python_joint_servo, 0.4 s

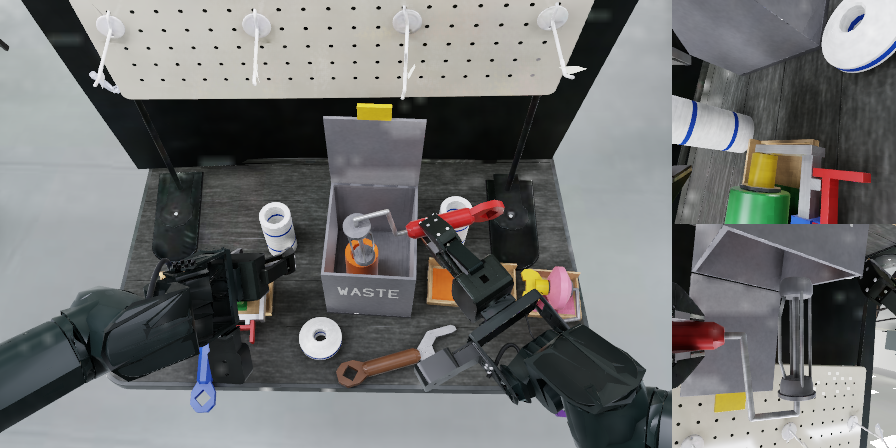R joints -48 -47 97 -101 29 32 -31, 526 -89 214, 84 54 2, -9 9 99, 22. L joints -47 45 -80 -89 -84 -10 -30, 551 151 105, 68 -25 -69, 12 96 -24, 77. Camera 145 -1 865, 52 5 -85, 1 -100 -5
right.servo_j([-0.831, -0.827, 1.697, -1.768, 0.502, 0.562, -0.533])
right.gripper.move(0.022)
left.servo_j([-0.826, 0.781, -1.399, -1.549, -1.465, -0.177, -0.515])
left.gripper.move(0.077)

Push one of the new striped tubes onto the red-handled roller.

right.gripper.move(0.000)
left.servo_j([-0.917, 0.746, -1.492, -1.470, -1.694, -0.233, -0.418])
left.gripper.move(0.078)
